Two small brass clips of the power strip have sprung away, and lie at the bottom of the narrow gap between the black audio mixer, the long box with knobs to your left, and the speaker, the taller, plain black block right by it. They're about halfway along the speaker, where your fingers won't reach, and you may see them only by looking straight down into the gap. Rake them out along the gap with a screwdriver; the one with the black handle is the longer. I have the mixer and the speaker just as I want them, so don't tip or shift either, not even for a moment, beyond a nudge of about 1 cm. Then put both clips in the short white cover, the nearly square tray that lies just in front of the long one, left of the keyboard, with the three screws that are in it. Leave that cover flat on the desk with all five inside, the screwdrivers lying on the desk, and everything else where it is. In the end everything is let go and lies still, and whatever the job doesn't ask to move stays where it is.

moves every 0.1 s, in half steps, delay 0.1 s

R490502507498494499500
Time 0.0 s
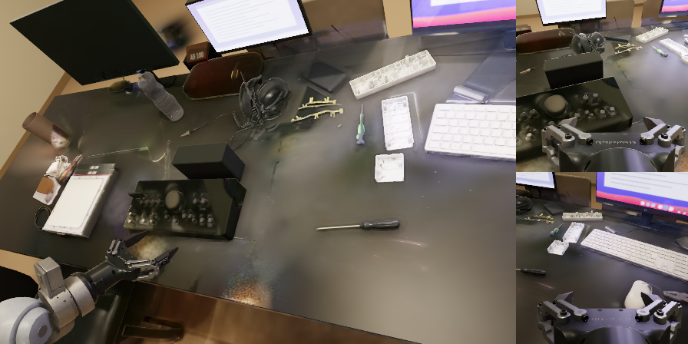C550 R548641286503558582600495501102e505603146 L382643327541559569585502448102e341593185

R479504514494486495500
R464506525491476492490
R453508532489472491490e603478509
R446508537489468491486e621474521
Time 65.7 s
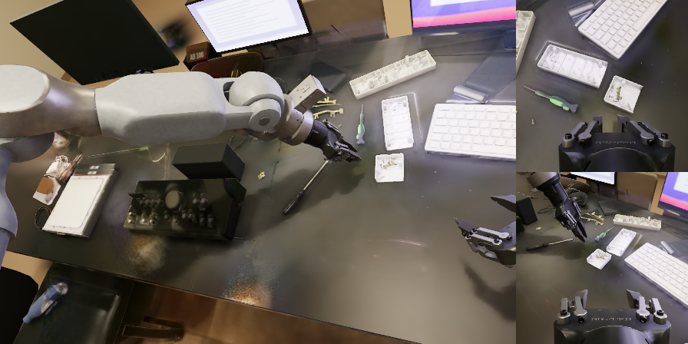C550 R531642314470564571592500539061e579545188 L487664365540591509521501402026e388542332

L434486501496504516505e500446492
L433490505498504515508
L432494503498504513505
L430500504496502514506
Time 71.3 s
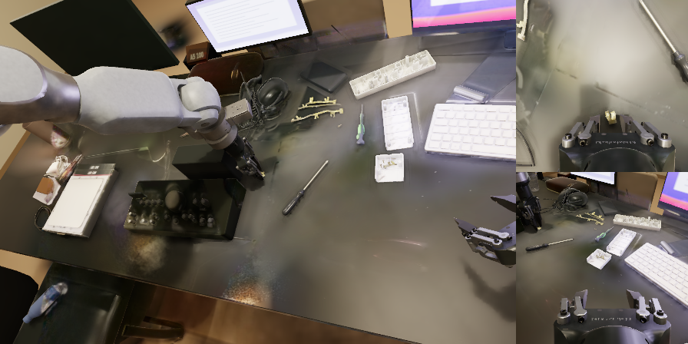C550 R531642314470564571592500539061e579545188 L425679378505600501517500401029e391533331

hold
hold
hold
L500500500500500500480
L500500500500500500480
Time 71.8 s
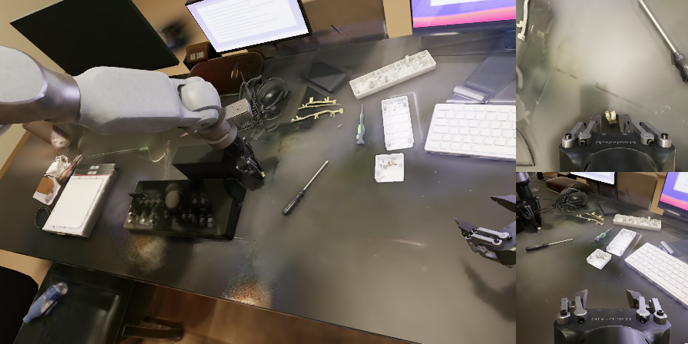C550 R531642314470564571592500539061e579545188 L425679378505600501517500401022e391532331

L500500500500500500486
L500500500500500500491
L500500500500500500491
L500500500500500500491
L500492500
L500484500
L504466499
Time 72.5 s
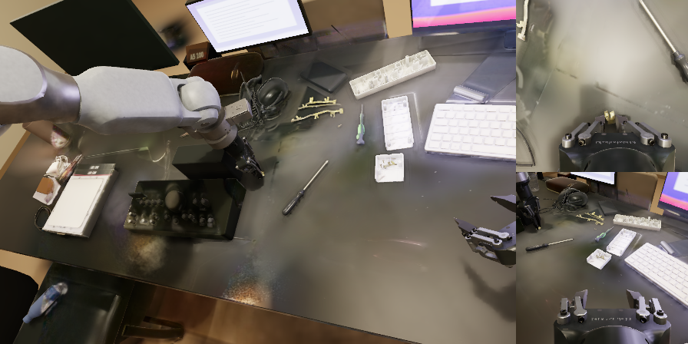C550 R531642314470564571592500539061e579545188 L425678379505600502517501401018e391531330

L508456493
L506470492
L504490493
L501502489
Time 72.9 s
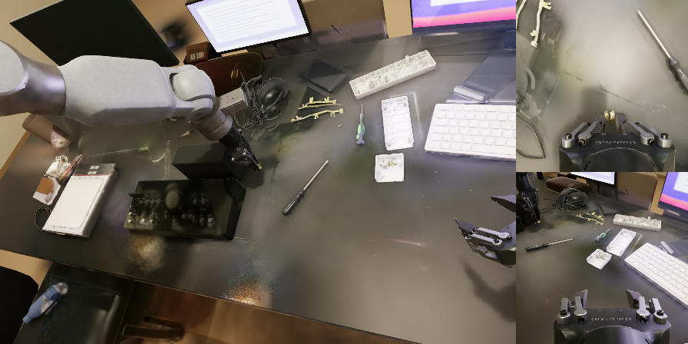C550 R531642314470564571592500539061e579545188 L426672379505600502517501401018e391527329

L502502491
L502502491
L502502491
L501500496
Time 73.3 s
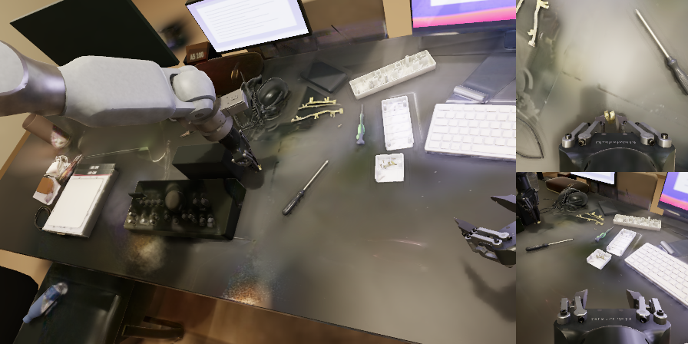C550 R531642314470564571592500539061e579545188 L426672379505600501517501401018e391527329

L501500498
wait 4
L521492494501500498490
L540486486501500496490
L556480479500500494490
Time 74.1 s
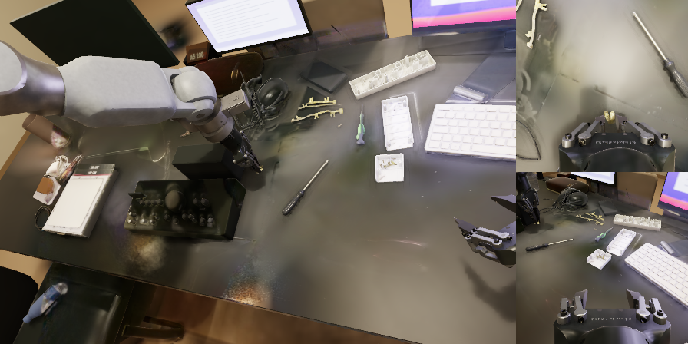C550 R531642314470564571592500539061e579545188 L429671377506600501517500401018e391526329

L560480478502500493490
L565482479502500491490
L564482477500500492490
L563484479502498493490
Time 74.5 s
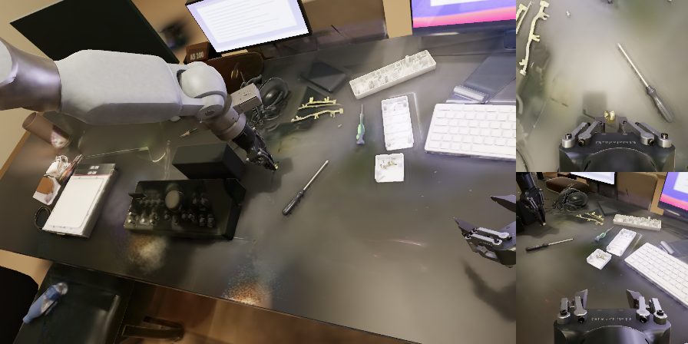C550 R531642314470564571592500539061e579545188 L442668373512599502518500402018e393524328

L565484479502500493490
L566488476502500491490
L565490479502500491490
L565492479502500491490
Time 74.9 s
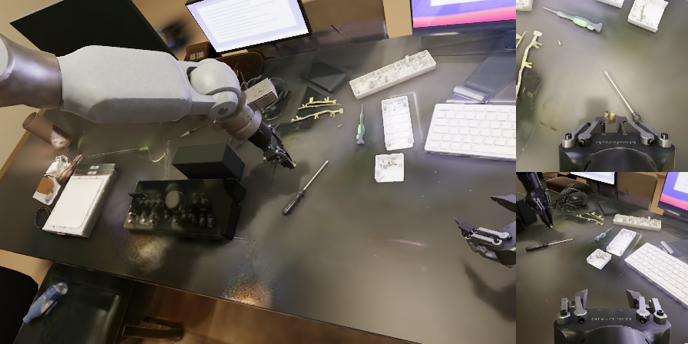C550 R531642314470564571592500539061e579545188 L455665369517598504519501402018e395523328

L567492478502500491490
L565496479502500491490
L565500479502500491490e508518506
L567502478502498491490e506522507
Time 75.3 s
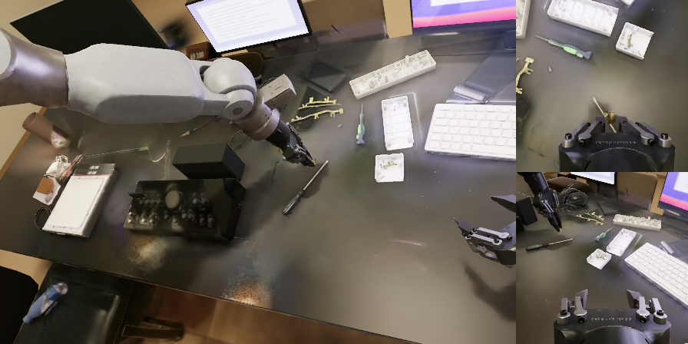C550 R531642314470564571592500539061e579545188 L468663366524597506520501402018e398524328

L567502478500498492490
L567504478500500492490
L566506485502500491490
L567506493504498491490
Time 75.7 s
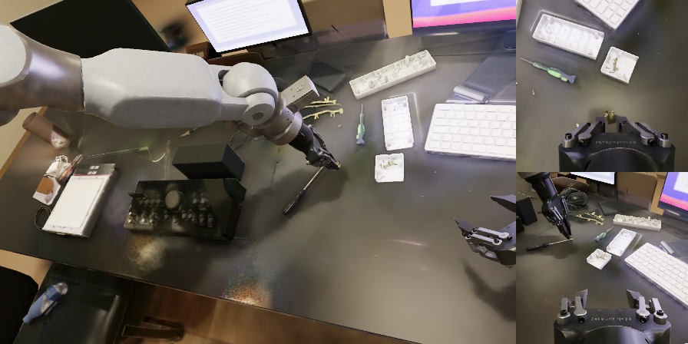C550 R531642314470564571592500539061e579545188 L482664360529595506520500402018e401528329

L569506492503498489490e509536508
L563506494504498491490e505538509
L551508497502498491490
L542506500502498493490
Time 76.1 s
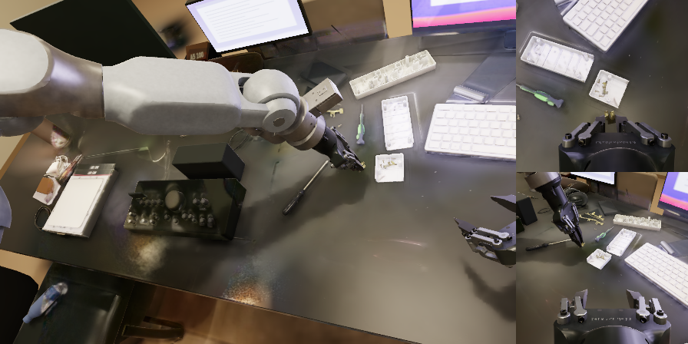C550 R531642314470564571592500539061e579545188 L494666357535593507521500402018e404533330

L524504505
L520502505
L523502506501498496490
L522504504e497522505
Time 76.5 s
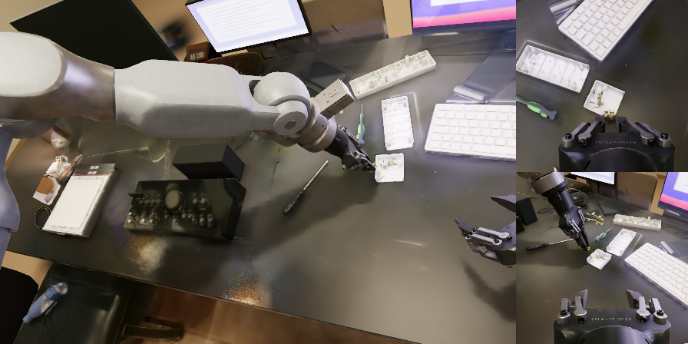C550 R531642314470564571592500539061e579545188 L499666356537592508521499402018e405536330

L517504508e495522506
L515502508503498497490
L514500511
L511502503
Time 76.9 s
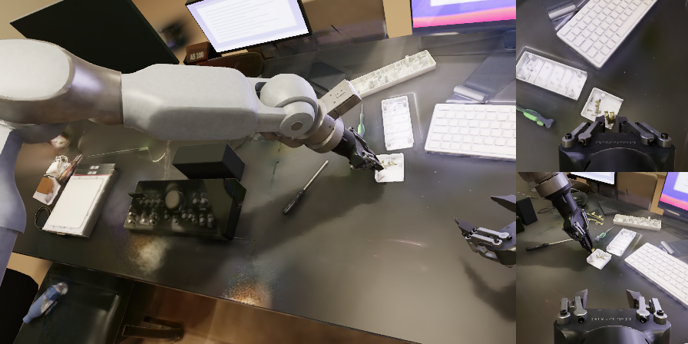C550 R531642314470564571592500539061e579545188 L502667357539592509522500402018e406539331

L513504500
L512502505501498498490
L507500508
L502500508
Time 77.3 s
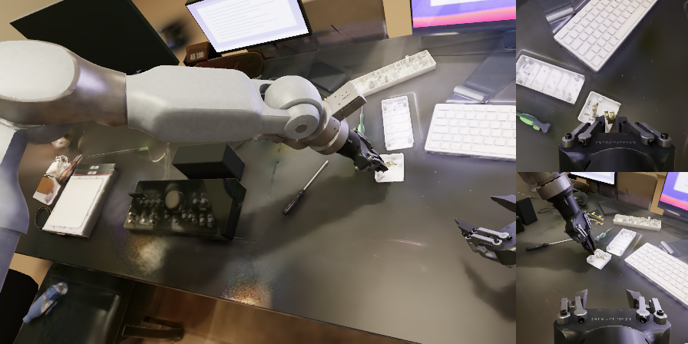C550 R531642314470564571592500539061e579545188 L504667356539591509522500402017e407540331

L500500506
L500500506
L500500506
L500502506
L499500504
L499500504
L501500504
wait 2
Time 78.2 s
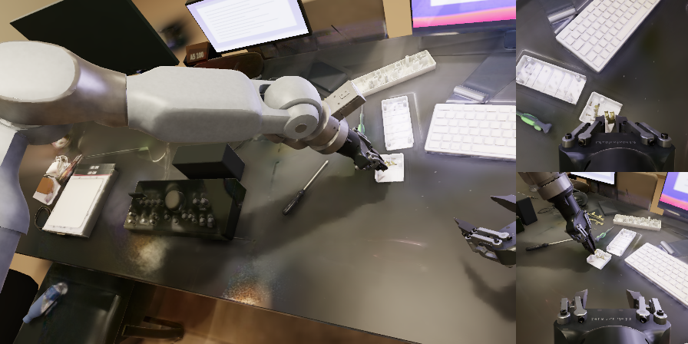C550 R531642314470564571592500539061e579545188 L503668356540591510523500403017e407540331

hold
hold
L504516501
L509526502
L507526502
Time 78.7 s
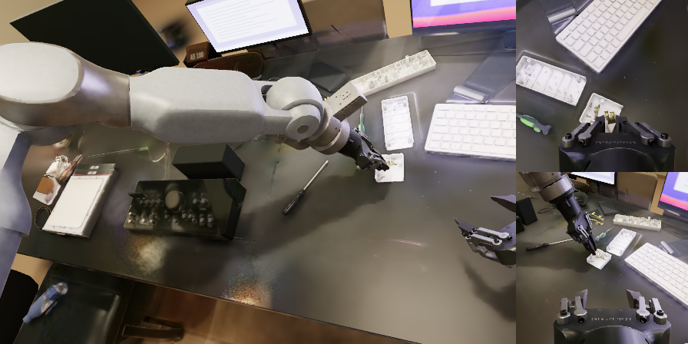C550 R531642314470564571592500539061e579545188 L505670356540591509522500403017e407542331

L506522505
L504520505500502500490e499528502
L502518501e495528504
L503512503
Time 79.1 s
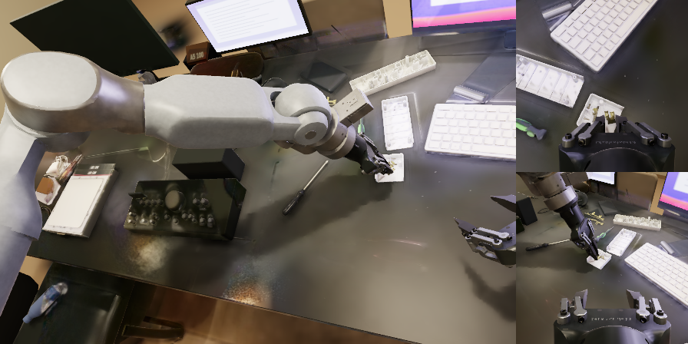C550 R531642314470564571592500539061e579545188 L506674356540591509521500402017e409546331

L505510503
L504512501
L504512501
L503510503
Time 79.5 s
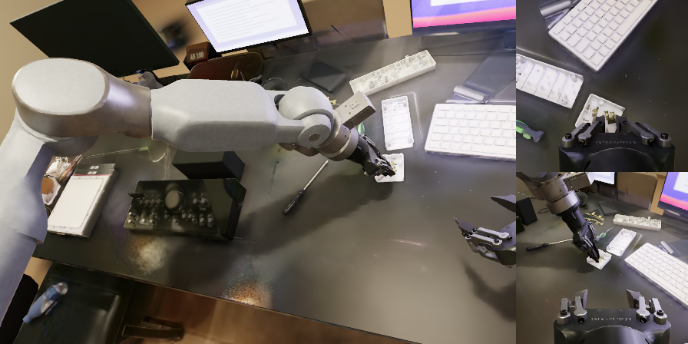C550 R531642314470564571592500539061e579545188 L507676357540591509522500402017e409549331

L499506502
hold
hold
hold
L498502501500500500514
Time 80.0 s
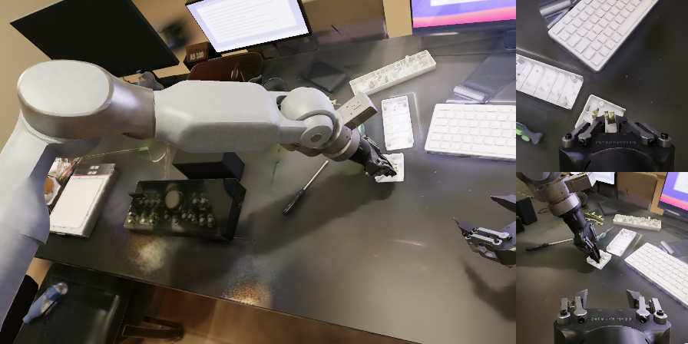C550 R531642314470564571592500539061e579545188 L507677357540591509522500402017e410550331

L498500501500500500507
hold
hold
hold
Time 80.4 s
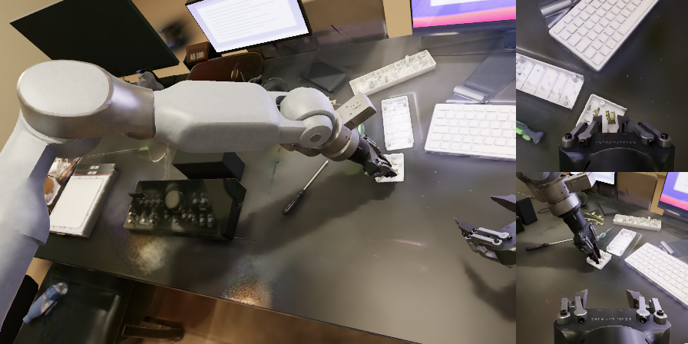C550 R531642314470564571592500539061e579545188 L507677357540591509522500402024e409549331

hold
L497478497
L495456497
L493432496500502500509
L491424490500502500509
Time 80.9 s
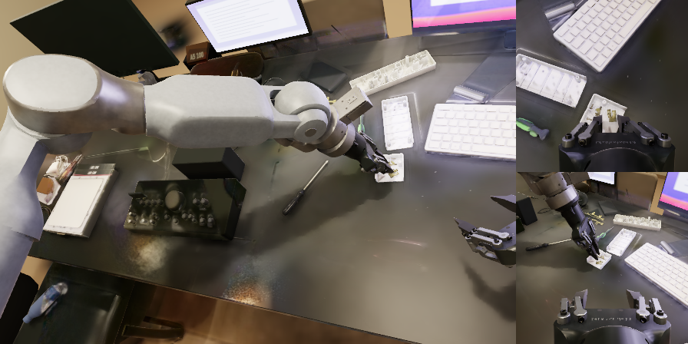C550 R531642314470564571592500539061e579545188 L505670358540591509522501402026e406544331

L481416487500500500531e454448501
L477412484498500499526e449444496
L476408482498502499540
L475408485500502500529
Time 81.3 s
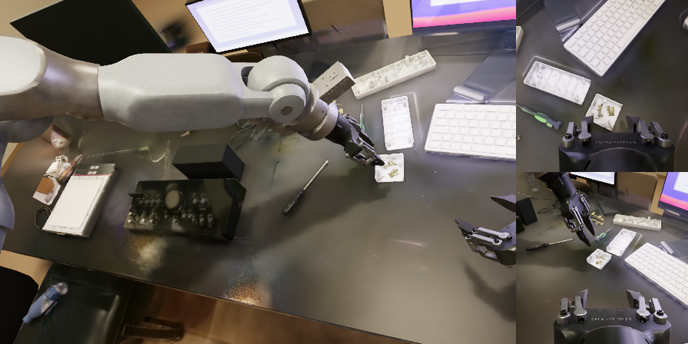C550 R531642314470564571592500539061e579545188 L500653357539591509522500403062e399534331

L487446485500502500519
L499482490500502500506
L501502489
L500502494
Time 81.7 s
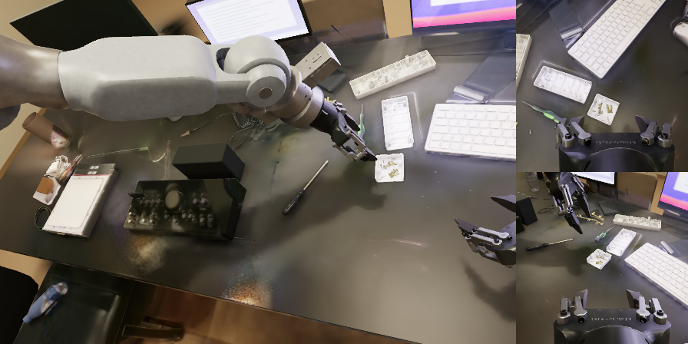C550 R531642314470564571592500539061e579545188 L498645356540591509522501402081e395528329

L500500494
L501500496
L501500496
hold
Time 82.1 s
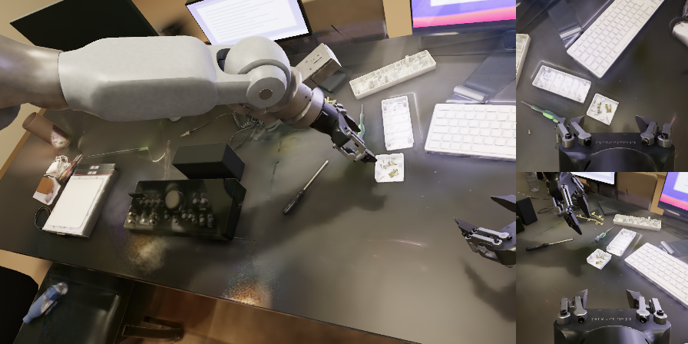C550 R531642314470564571592500539061e579545188 L498646356540591509521500402081e395528329

hold
hold
hold
hold
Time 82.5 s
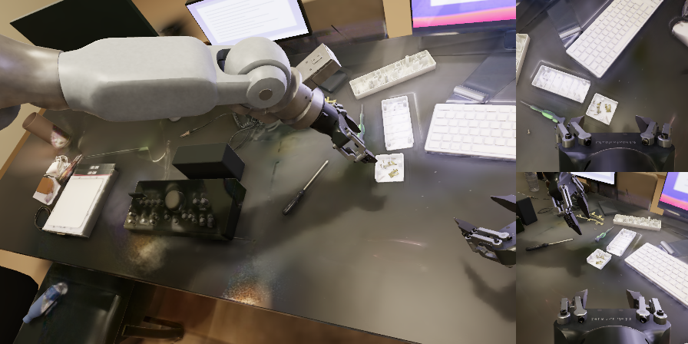C550 R531642314470564571592500539061e579545188 L498646355539591509521500402081e395528329

hold
hold
hold
hold
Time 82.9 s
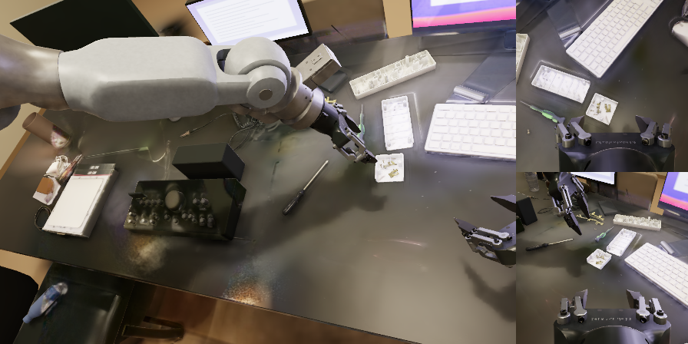C550 R531642314470564571592500539061e579545188 L498646355539591509521500402081e395528329

hold
hold
hold
hold
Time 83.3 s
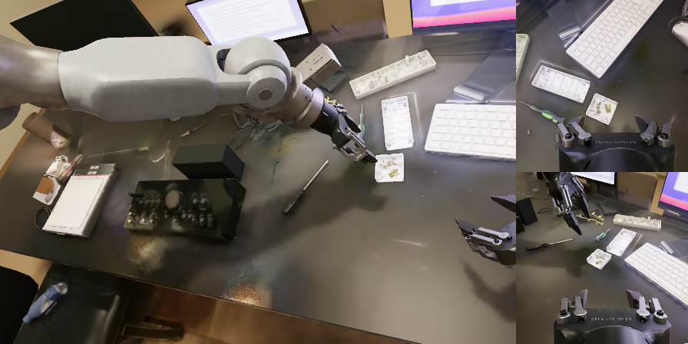C550 R531642314470564571592500539061e579545188 L498646355539591509521500402081e395528329

done
